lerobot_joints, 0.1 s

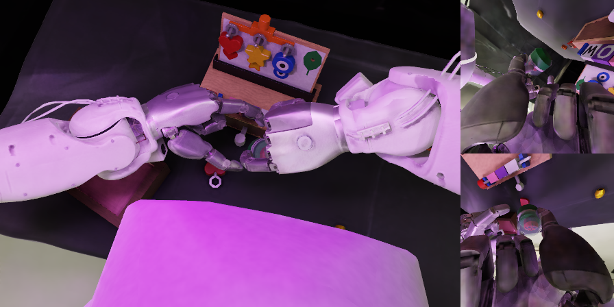R joints 120 -29 -48 100 -129 -40 23, 369 -1 183, 25 33 -91, 29 -92 -25, 52, tips -54 -65 201, -52 -129 200, -26 -77 97, -6 -78 92, 12 -86 82. L joints 64 -60 -3 104 -77 -19 19, 371 41 171, -16 -83 -53, 95 -28 15, 68, tips -56 58 197, -55 141 198, -27 81 94, -5 83 90, 13 89 80. Camera 174 24 794, 27 6 -96, 21 -98 0
{"right_j1.pos": 120.2, "right_j2.pos": -29.2, "right_j3.pos": -48.4, "right_j4.pos": 100.3, "right_j5.pos": -129.5, "right_j6.pos": -39.7, "right_j7.pos": 23.2, "right_grip.pos": 55, "right_thumb_x.pos": -54.2, "right_thumb_y.pos": -64.7, "right_thumb_z.pos": 201.0, "right_index_x.pos": -51.6, "right_index_y.pos": -129.4, "right_index_z.pos": 200.3, "right_middle_x.pos": -26.2, "right_middle_y.pos": -77.0, "right_middle_z.pos": 96.6, "right_ring_x.pos": -6.3, "right_ring_y.pos": -78.5, "right_ring_z.pos": 91.7, "right_little_x.pos": 12.2, "right_little_y.pos": -85.6, "right_little_z.pos": 82.5, "left_j1.pos": 63.6, "left_j2.pos": -59.9, "left_j3.pos": -3.3, "left_j4.pos": 104.2, "left_j5.pos": -76.5, "left_j6.pos": -19.3, "left_j7.pos": 18.6, "left_grip.pos": 70, "left_thumb_x.pos": -55.9, "left_thumb_y.pos": 58.1, "left_thumb_z.pos": 197.3, "left_index_x.pos": -54.9, "left_index_y.pos": 141.1, "left_index_z.pos": 197.6, "left_middle_x.pos": -27.0, "left_middle_y.pos": 80.9, "left_middle_z.pos": 94.5, "left_ring_x.pos": -5.3, "left_ring_y.pos": 82.9, "left_ring_z.pos": 90.2, "left_little_x.pos": 12.6, "left_little_y.pos": 89.0, "left_little_z.pos": 79.6}

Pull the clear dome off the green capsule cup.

{"right_j1.pos": 120.2, "right_j2.pos": -29.2, "right_j3.pos": -48.4, "right_j4.pos": 100.3, "right_j5.pos": -129.5, "right_j6.pos": -39.7, "right_j7.pos": 23.2, "right_grip.pos": 10, "right_thumb_x.pos": -54.2, "right_thumb_y.pos": -64.6, "right_thumb_z.pos": 201.0, "right_index_x.pos": -51.6, "right_index_y.pos": -129.5, "right_index_z.pos": 200.3, "right_middle_x.pos": -26.2, "right_middle_y.pos": -77.0, "right_middle_z.pos": 96.6, "right_ring_x.pos": -6.3, "right_ring_y.pos": -78.5, "right_ring_z.pos": 91.7, "right_little_x.pos": 12.2, "right_little_y.pos": -85.6, "right_little_z.pos": 82.5, "left_j1.pos": 63.3, "left_j2.pos": -58.9, "left_j3.pos": -3.6, "left_j4.pos": 103.9, "left_j5.pos": -77.1, "left_j6.pos": -19.9, "left_j7.pos": 17.8, "left_grip.pos": 72, "left_thumb_x.pos": -55.6, "left_thumb_y.pos": 58.8, "left_thumb_z.pos": 197.3, "left_index_x.pos": -54.5, "left_index_y.pos": 140.3, "left_index_z.pos": 197.7, "left_middle_x.pos": -27.1, "left_middle_y.pos": 80.9, "left_middle_z.pos": 94.4, "left_ring_x.pos": -5.3, "left_ring_y.pos": 82.9, "left_ring_z.pos": 90.2, "left_little_x.pos": 12.6, "left_little_y.pos": 89.0, "left_little_z.pos": 79.6}
